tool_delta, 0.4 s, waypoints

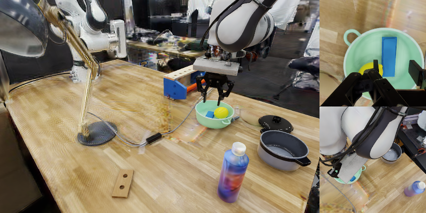R 195 329 611, -2 100 0, -88 -1 47, 50. Camera 428, -1 49 87, 100 2 0

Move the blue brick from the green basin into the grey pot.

R493505506503498499501
